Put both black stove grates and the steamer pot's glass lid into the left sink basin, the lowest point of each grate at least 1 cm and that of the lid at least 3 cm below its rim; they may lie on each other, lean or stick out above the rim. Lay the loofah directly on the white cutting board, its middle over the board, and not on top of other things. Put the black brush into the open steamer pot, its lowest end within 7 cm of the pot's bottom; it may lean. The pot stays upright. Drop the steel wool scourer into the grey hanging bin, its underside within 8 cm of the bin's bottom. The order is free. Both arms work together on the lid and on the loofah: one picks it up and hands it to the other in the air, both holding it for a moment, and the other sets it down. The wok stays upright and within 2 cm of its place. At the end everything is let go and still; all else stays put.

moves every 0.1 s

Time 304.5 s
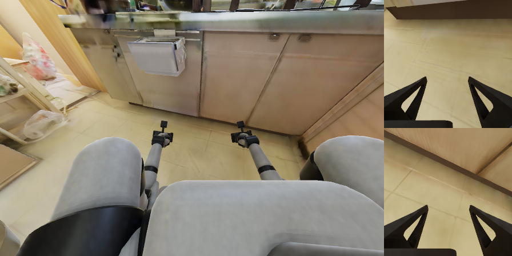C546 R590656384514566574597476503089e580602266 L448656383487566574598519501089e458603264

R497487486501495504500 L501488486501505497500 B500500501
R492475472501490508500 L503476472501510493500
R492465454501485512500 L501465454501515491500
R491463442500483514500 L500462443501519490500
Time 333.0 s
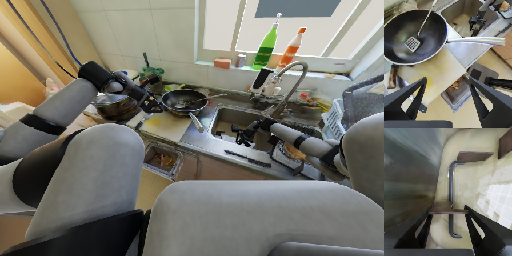C547 R573656357460590483517525595066e599570284 L456579362556577531548500412089e406554265

R499510516505500500490
R498505516505500501490
R499498512504500501490
R499495508
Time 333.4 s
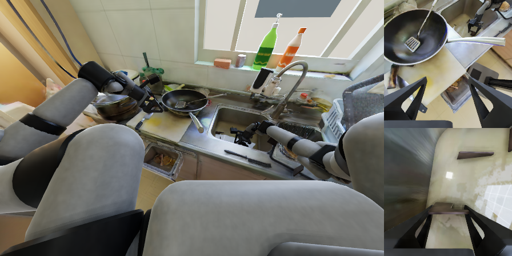C547 R572661360459590485517523596066e596573286 L456579362556577531548500412089e406554265

R501494507502500500520
R501494507502500500521
R500493507502500500519
R501493506
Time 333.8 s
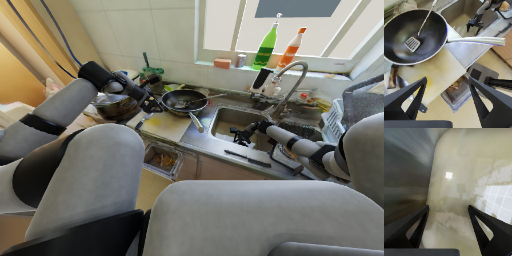C547 R571660360459590486516522596084e596573286 L456579362556577531548500412089e406554265

R503495504
R502497503
R501498501
hold
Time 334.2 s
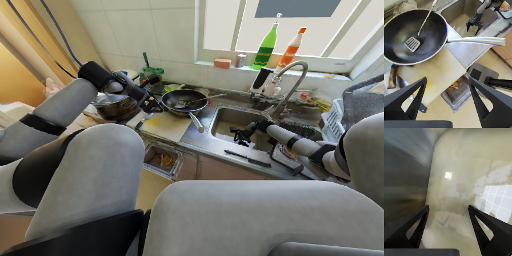C547 R572659362459590487516521596085e596572285 L456579362556577531548500412089e406554265

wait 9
R501484500502500500500
R501470500504500500500
R507454500506500499500
R510447498507501498500
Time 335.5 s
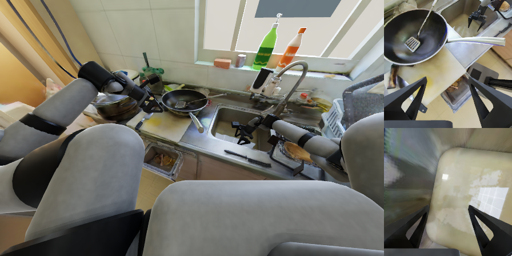C547 R571645362458591494516514598085e603566281 L456579362556577531548500412089e406554265

R511442496507501497500
R513443493506501497500
R520451479502502496500
R527457468499504495500
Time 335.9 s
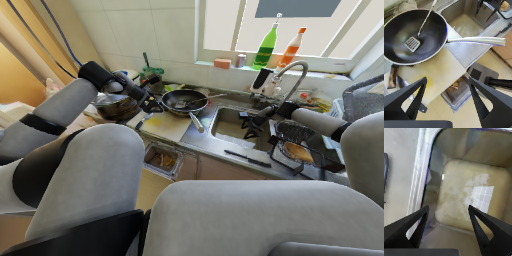C547 R574624357461592500517507598085e613550272 L456579362556577531548500412089e406554265

R536464455496506493500
R540468447494506492500
R545474442494509492506
R546476443495511492506
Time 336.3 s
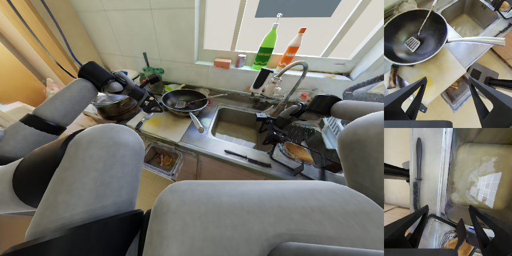C547 R588612336469595497528512595088e617525258 L456579362556577531548500412089e406554265

R548479444497514492500
R548482446499517493500
R549484445499518493500
R548484446500518493500
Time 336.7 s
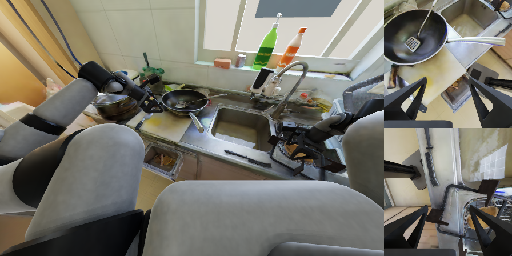C547 R607607313478597501549510586089e610503244 L456579362556577531548500412089e406554265

R540485455501515494500
R534487463501513495500
R518491482501507497500
R506496494
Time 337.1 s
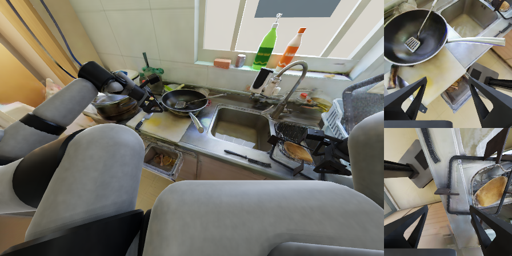C547 R617603301484599504562507578089e603494236 L456579362556577531548500412089e406554265

hold
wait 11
R497504501500502500500
R493510502500503500500
R490518502499503500500
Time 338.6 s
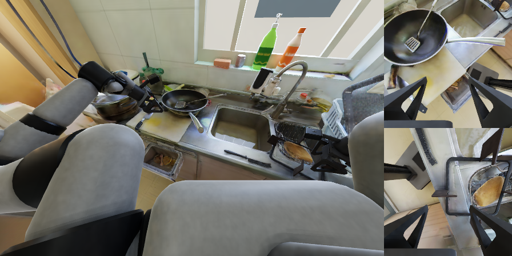C547 R617605303485599506564504577089e604496237 L456579362556577531548500412089e406554265

R488523501
R490526499
R492527499
R495523498
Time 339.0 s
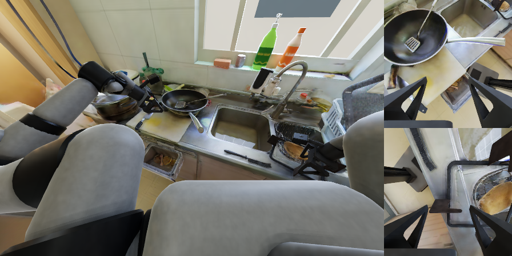C547 R613614304484599506565506576089e607501241 L456579362556577531548500412089e406554265

R497520497
R500511497499500500460
R501505497499500500460
R502501498499500500460
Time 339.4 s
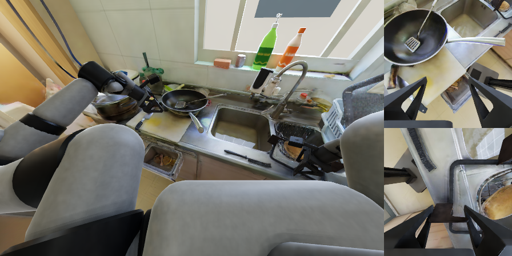C547 R612618304484598506565506576065e609503243 L456579362556577531548500412089e406554265

R502500498499500499460
R501500498499500499460
R501501498499500500460
R501500498
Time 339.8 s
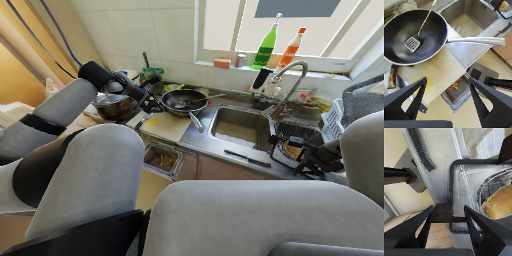C547 R612618304484598506565506576066e609503243 L456579362556577531548500412089e406554265

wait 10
R501492499
R501484499
R495479507501497500490
R492475518503494499490
R482480537505487500490
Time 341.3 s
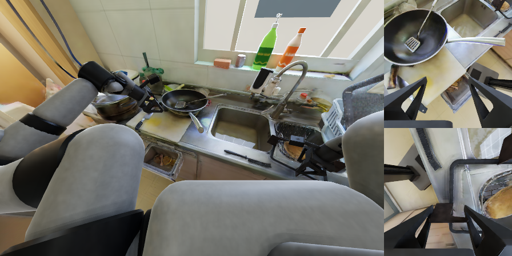C547 R610615304483599501562509578066e609503242 L456579362556577531548500412089e406554265

R476485551507483500490
R467492557507480502490
R464496554505480503490
R465496554504481502490
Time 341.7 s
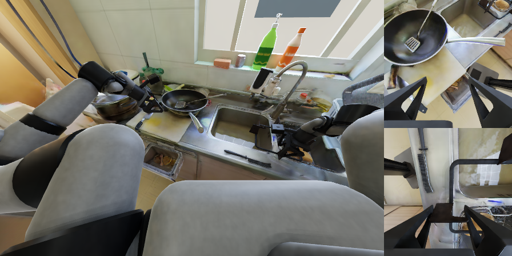C547 R599614323481598502538506592066e614513250 L456579362556577531548500412089e406554265

R467495555505483500490
R465493556504485500490
R462493555503486500490
R461494554503487500490
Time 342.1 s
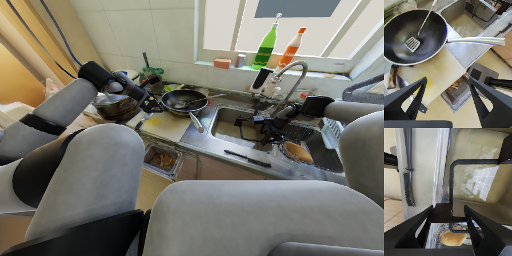C547 R588615343483599499519504598066e617532262 L456579362556577531548500412089e406554265

R461494554504487501490
R468502546504490501490
R476508538505492501490
R486522524504495501490
